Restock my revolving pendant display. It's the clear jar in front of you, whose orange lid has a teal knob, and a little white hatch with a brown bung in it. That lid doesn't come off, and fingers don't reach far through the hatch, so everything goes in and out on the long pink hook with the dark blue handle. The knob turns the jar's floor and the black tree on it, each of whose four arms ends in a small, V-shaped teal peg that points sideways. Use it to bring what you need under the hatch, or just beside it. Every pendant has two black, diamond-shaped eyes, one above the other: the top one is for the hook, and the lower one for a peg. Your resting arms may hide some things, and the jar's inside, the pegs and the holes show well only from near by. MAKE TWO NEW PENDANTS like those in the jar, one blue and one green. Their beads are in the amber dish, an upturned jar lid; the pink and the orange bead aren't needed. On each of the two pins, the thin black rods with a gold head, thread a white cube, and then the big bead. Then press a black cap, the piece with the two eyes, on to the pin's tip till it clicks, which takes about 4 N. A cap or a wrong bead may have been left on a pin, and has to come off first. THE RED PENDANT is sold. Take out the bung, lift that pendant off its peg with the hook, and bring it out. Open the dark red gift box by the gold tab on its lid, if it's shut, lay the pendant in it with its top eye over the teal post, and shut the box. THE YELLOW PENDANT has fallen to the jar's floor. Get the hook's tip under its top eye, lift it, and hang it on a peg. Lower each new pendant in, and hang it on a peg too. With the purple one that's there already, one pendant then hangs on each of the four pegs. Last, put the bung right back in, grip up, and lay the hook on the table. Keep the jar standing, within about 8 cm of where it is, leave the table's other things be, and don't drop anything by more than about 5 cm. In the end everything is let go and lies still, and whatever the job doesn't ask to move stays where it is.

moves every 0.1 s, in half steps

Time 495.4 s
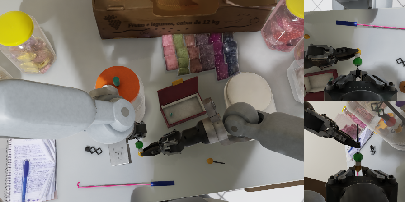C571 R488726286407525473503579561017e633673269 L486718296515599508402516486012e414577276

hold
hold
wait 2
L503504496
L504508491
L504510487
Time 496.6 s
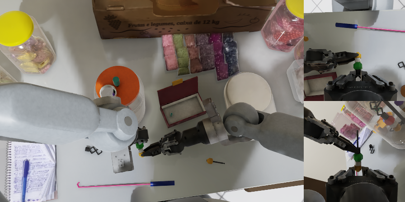C571 R489727286407526473504579561017e633673269 L487721294515598509402516486012e416578278

R498496502 L503510480
R498494502 L503510480
R496492501 L502508480
R496492501 L502506480
R496492501 L501506482
R496492501 L501506482
R496492501 L502506480
R496492501 L502506480
R496492501 L501506482
R498492502 L501506482
R498494502 L502506480
R498494502 L502506480
R498494502 L502506480
R498494502 L502506480
R498494502 L502506480
R498494502 L502506480
R498494502 L502506480
R498494502 L502506480
R498496502 L502506480
R498496502 L502506480
R498494502 L500498490
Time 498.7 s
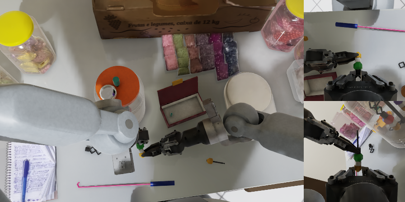C571 R489727286407526473504579561017e633673269 L487722294515598510402516486012e416579279

R498494502 L496492499
L498494500
L499498496
R503504496 L499502492
R503504496 L501502492
R503504496 L501502492
R503504496 L499502492
R503504496 L499502492
R503504496 L501502492
R502504498 L501502492
R500504498 L499502492
R500504498 L499502492
R500504498 L499502492
R500504498 L499502492
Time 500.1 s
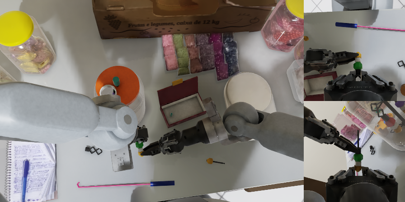C571 R488726286407525474503579561017e633673269 L487721295515598509402516487012e416578278

R500504498500500498517 L499502492
R500504498500500498517 L501502492
R502506500500500498513 L501502494
R507516505
R507514505
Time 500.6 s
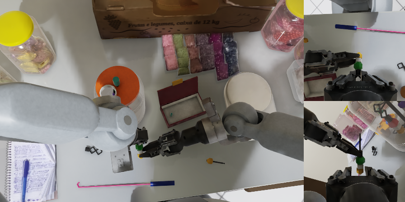C571 R488725286407524473502579561032e633673269 L487721293515599508402516487012e416578278

R506510503
R504508501
R523500506 L498490514
R545492512 L494482523
R551492513493508493500 L499476530500488500490
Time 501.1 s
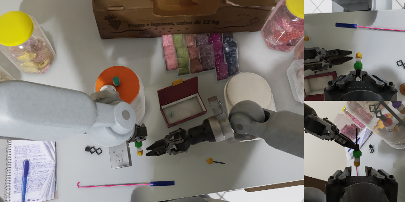C571 R494725288407526474505579561032e636669267 L486719295515599507402516485012e415577277

R543492508486512487500 L503474527498478502490
R533496496482514485500 L510474522498472502490
R523498494481516482500 L515476517498470502490
R521500487479516482500 L516478511498470502490
R520498489479518482500 L516478513498468502490
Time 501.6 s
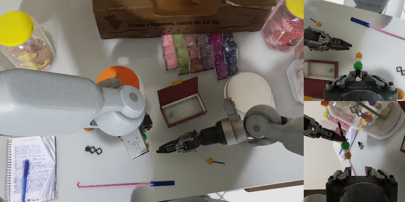C571 R502726289409537483527586544032e643661263 L489713298512599507410514458012e416576277

R520500489479518482500e521460494 L514478511497468504490
R518500489479516482500e518460499 L516478511497468504490
R520500489481516480500 L516480511496468501490e505508509
R521500487481516482500 L516480511496468501490e503508509
R519498487479516482500 L517480509496468501490
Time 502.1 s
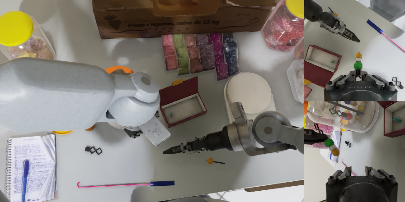C571 R508728287414551489548585520032e647652261 L493708300508600506427510432012e418576278

R518500491479518482500 L517478509496468501490
R517496493481518482500 L517480509496468501490
R519498493481518482500 L516480511498470502490e530476501
R517498495481516482500 L515482509496470501490e537468496
R517500495479516482500 L510484514498470502490
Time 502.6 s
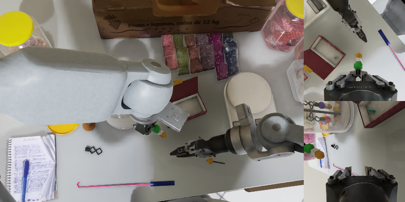C571 R513729285422562492563578496032e649647259 L496703301506600503447506415012e423573279

R517498497481518482500 L508488512498470500490
R517498495483518483500 L511488506498470500490e523478496
R517498495482518485500 L509492504498470500490e528470493
R517498495482518485500 L505494509500474500490
R517500497482516485500 L503498505498474498490
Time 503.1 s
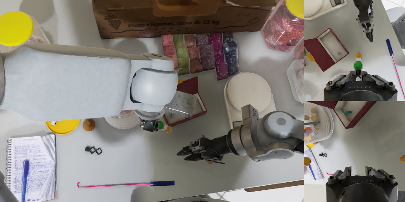C571 R519730284432573492572563471032e650645259 L499701302506600502473504404012e426570279

R515498497484516487500 L506498503496474497490e526470488
R514498499484518487500 L501500504498474498490e529468487
R515500495484518487500 L501502506500476498490
R514500499486518489500 L498510498499472496490
R515500497486518489500 L499516492499464492490e499494494
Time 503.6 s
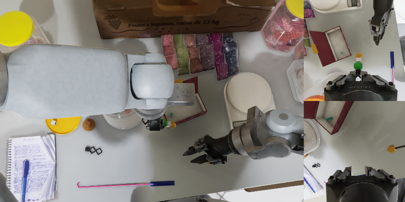C571 R524731283441580490572547448032e650646258 L501702303512599503503503400012e429567277

R516500499486518489500 L492526488500464490490e497492491
R515500497485518491500 L490530488502466490490
R517502495484524489500 L487540481502468488490
R520502491480530488500 L488546478502470486490e489508502
R520500491479532490500e479576425 L483554473503472484490e489512504
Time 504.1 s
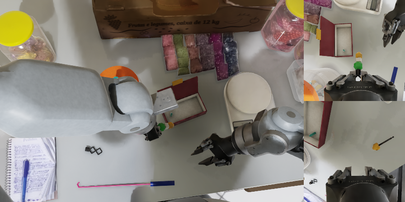C571 R530732282449585489563528428032e648657247 L499711301523597512534504406012e424570277

R519502495479534490500e479558435 L476558475507474485490
R521502496483534491500 L477562468505474485490
R521502498485534493500 L480562464503474482490
R521504496487532494500e489520445 L482562466505474483490
R519504495491532496500 L480564466505474483490
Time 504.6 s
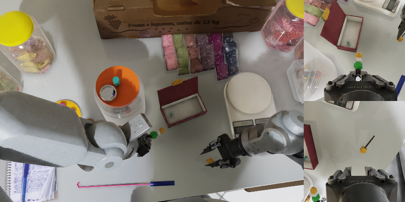C571 R536733282453588492539513409032e644666234 L494726297533590527557504418012e414584281

R519502495492534497500 L483562469505478485490e451594514
R519502493492532497500e480522431 L483558473502480486490e457590511
R509500494494518499500e468538438 L491536480499488492490
R507500497494522501500 L492532488498494498490
R514502502494528497500 L498532500503496496490
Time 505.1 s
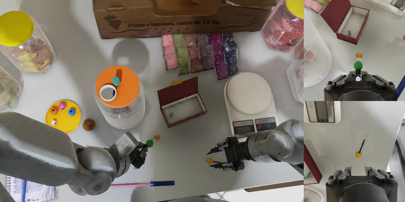C571 R541734282455589498516506401032e640670220 L492737293537586534567500425012e408600283

R511502496496520497500e469526446 L496526497
R509500497498516500500e458536440 L496520497
R505498497496518501500 L500518500
R508500499496518499500 L498520500
R508500499498514500500e471518467 L500516500
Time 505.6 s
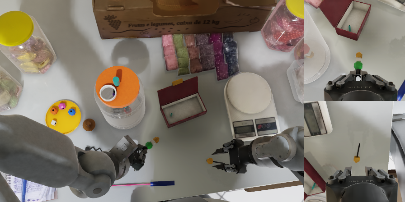C571 R544735281456590503501503400032e634674210 L491742292538586534567500426012e408605285

R504500499498508500500e471520468 L500512500
R502500498498512500500 L500506500
R508500501498516498500
R511500498496518499500
R510500500496516499500e475510469
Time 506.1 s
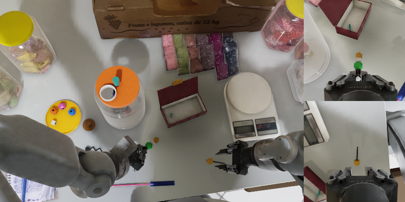C571 R546736281458591506488501401032e630676204 L491743293537586534567500426012e408606286

R504500499498510500500e479510480
hold
hold
hold
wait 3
L500500500500500500514
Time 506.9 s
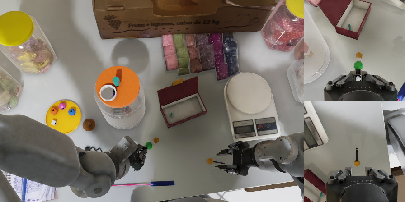C571 R546735281458591506485500401032e627677201 L491743293537586534567500426013e408606286

L500500500500500500512
L500500500500500500510
hold
hold
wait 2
L493486493
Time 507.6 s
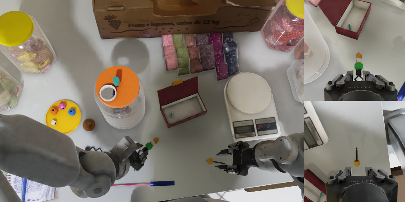C571 R546735281458591506485500401032e627677201 L491743292537586534567501426023e408605285

L488470488
L472462489499506506500
L457464492496512509500
L442476508497520516500
L432488518498524520500
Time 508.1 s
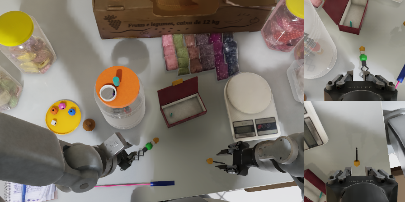C571 R546735281458591506485500401032e627677201 L481736291534590528557504418023e406591278

L454494518500514514500e496464477
Re491508496 L452496520500516514500e498470479
Re491508496 L442494520497524516500
L453494524500514512500
L453496522500514514500
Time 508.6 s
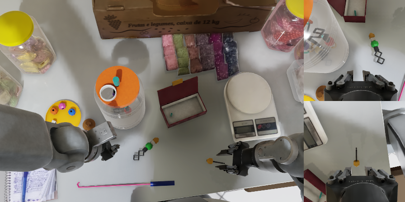C571 R546735281458591506485500401032e626678201 L469735295527594522542509410023e408581274

L440498518497524520500
L449496523500516514500
L449496522500516514500
L438498519497524520500
L451498522499516516500e513486498
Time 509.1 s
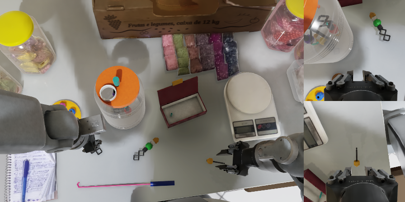C571 R546735281458591506485500401032e626678201 L455734300516598515522511403023e415574274

L451498522498516514500e509490497
L444498519495524515500
L429498532498526522500
L430498530496526522500
L430498528496526522500
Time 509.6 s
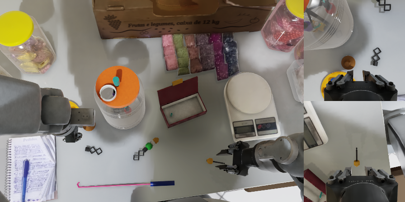C571 R546735281458591506485500401032e626678201 L439734305502600509498509400023e421571276

L427500532498526522500e515500509
L458500517498514512500e496506501
L463502514498510510500
L457502515496516511500
L456502517496516513500
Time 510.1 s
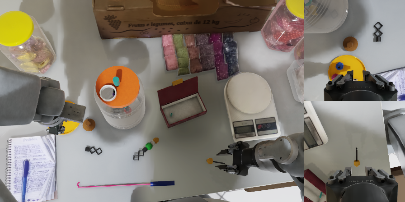C571 R546735281458591506485500401032e626678201 L428734309491599506481505402023e425571279

L476500512499510508500e488508500
L481500507499508506500e479508494
L481502507499506506500
L480502509499508506500
L483502507499506506500
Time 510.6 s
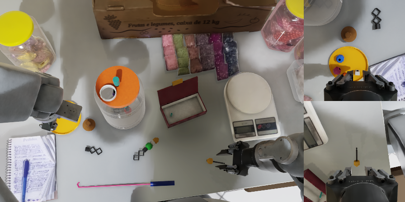C571 R546735281458591506485500401032e626678201 L421734312484599506472501404023e424573279

L485500505499504504500e486506498
L487500504499506504500e483506495
L491502505
L493502505500504502500
L489500504499504504500
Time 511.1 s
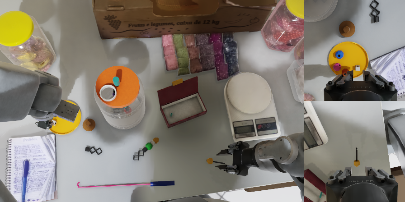C571 R546735281458591506485500401032e626678201 L418734313481598506468500405023e423573279

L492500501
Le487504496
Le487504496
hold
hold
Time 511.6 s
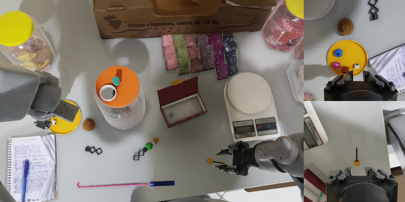C571 R546735281458591506485500401032e626678201 L417734313480598506467499406023e422574279

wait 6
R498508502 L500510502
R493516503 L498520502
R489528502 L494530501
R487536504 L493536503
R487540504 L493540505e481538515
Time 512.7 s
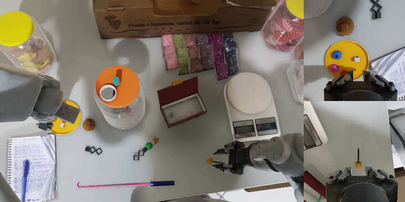C571 R544741283458591507485501401032e624680201 L416741313481598506467499406023e421579282

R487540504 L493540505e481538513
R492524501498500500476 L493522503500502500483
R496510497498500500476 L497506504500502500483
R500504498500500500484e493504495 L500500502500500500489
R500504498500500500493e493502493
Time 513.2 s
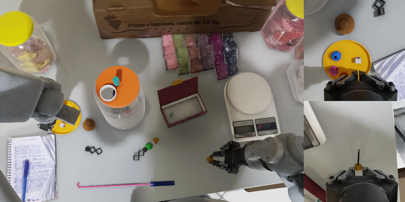C571 R542744283458591507486501401017e623682202 L416745314480598506467499406004e419584284

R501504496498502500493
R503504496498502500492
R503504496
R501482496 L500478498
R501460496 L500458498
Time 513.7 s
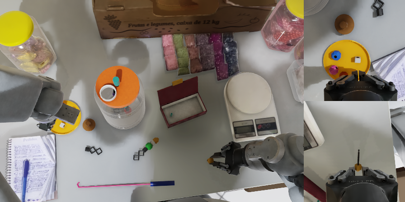C571 R543743282458591506484499401017e623682202 L416742314480598506467499406004e419582283

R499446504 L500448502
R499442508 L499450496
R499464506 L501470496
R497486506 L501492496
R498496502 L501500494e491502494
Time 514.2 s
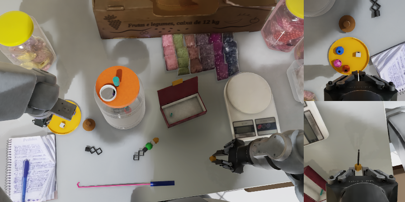C571 R543735283459591506485500401017e625681205 L416734314480598506467499406004e420575278

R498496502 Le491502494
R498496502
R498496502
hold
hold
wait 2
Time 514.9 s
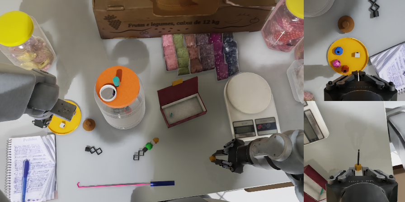C571 R543734283458591507485500401017e625681205 L416734314480598506467499406004e419575278

L515500497500504500523
L526500492500504500523
L530500491500504500516
L524502492500504498500
L519502493
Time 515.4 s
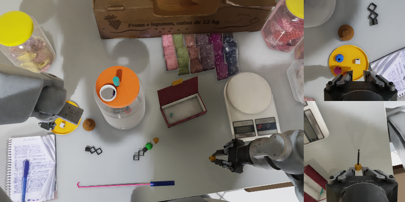C571 R543734283458591507485500401017e625681205 L421734312481598507464500407026e420575279

L514500492500502500500
L513500494
L513500494500502500500
L513500496
L513502496500504500500
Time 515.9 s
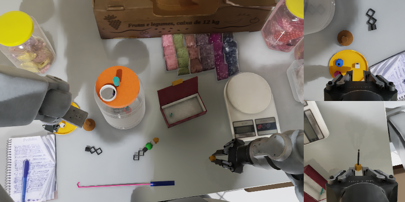C571 R543734283458591507485500401017e625681205 L424734311481598507463500407026e421575279

L508502499
hold
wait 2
L500508500
L498518502
L493528503
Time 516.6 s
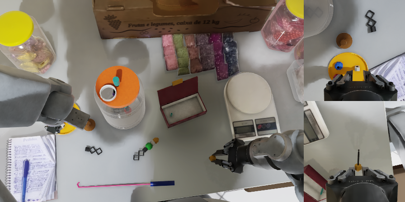C571 R543734283458591507485500401017e625681205 L425737310482598507461500408026e421577281

L491534506
L491538506500498500500
L491538506
L493522505500498500481e486524508
L495506503500498500481e488510498
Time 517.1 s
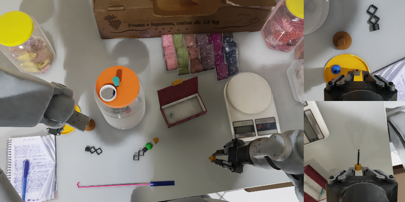C571 R543734283458591507485500401017e625681205 L423745311481598507462499408017e420583284

L499500506502498500487
L500500502500500500494
L500500500500500500494
L498500500500500500494
L498478502
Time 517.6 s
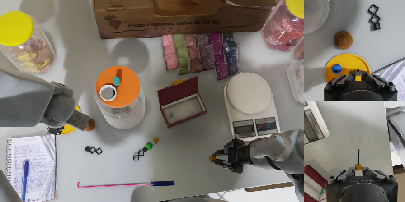C571 R543734283458591507485500401017e625681205 L423744311481598507462499407013e419583284

L498458502
L500448500
L501450494
L501472494
L499492496e490498490
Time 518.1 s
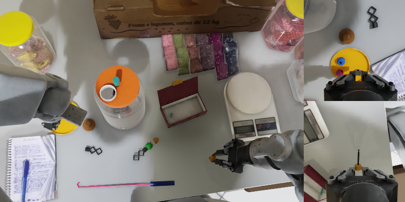C571 R543734283458591507485500401017e625682204 L423734312481598508462500408013e420575278

L499502494e489504496
hold
hold
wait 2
R483498503505498507490 L511494494497494493490
R465494504508496514490 L524490490494490487490
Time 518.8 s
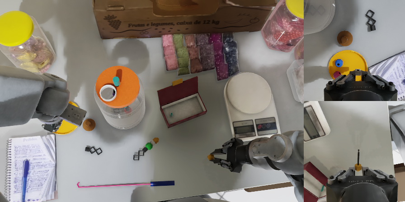C571 R540734284455589509486502401017e623682203 L425734310484599505465499407013e417575277

R445494500512494522490 L536482492492486478490
R432492504516492527490 L542476491490482474490
R458498499507496517490 L524482500495488483490
R458498499507496517490e459510466 L527484499495488483490
R438496503514494525490e445510456 L540480491490482476490
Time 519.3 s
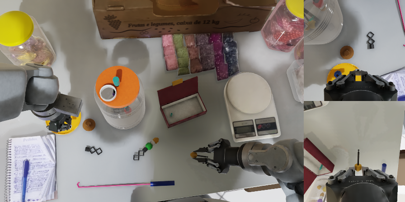C571 R526731286438577516490513401017e614684194 L434730306504600495477496403013e410575271

R455500500509498518490 L525484498495488483490
R456500498507496517490 L524484500497488483490e468510476
R437492503514492525490 L541478489490482476490
R456500498507496517490e452510475 L527484497495488483490
R456500496507496517490e449510477 L524484500495488483490
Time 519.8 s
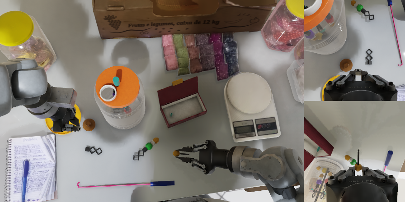C571 R513729287425563520492521403017e604686187 L442725303522597490488492401013e403577265

R438492505514494525490 L540478491490482474490
R456500498507496517490 L525486498495488483490
R453500500507496517490 L525486496495488483490
R436492505514494525490 L540478491490484476490
R453498500509496518490 L525486494493488483490
